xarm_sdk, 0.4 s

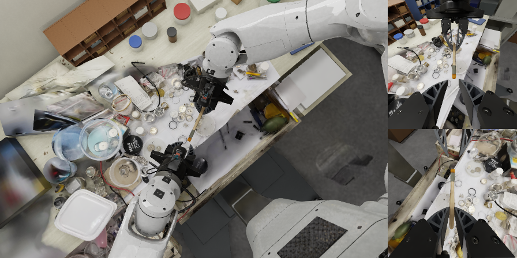R 370 -80 96, -23 44 -87, 89 45 0, 10. L 312 44 122, 30 -57 -77, -89 -47 0, 33. Camera 262 51 895, 9 -8 -99, -64 -77 0
right.set_servo_cartesian([370.0, -80.2, 95.8, -179.9, -29.9, 117.0])
right.set_gripper_position(103)
left.set_servo_cartesian([311.7, 44.0, 121.6, -179.7, -40.0, -62.5])
left.set_gripper_position(355)

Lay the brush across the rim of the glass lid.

right.set_servo_cartesian([357.0, -42.7, 97.3, -179.9, -30.1, 117.2])
right.set_gripper_position(0)
left.set_servo_cartesian([311.6, 43.9, 121.6, -179.8, -40.0, -62.3])
left.set_gripper_position(358)
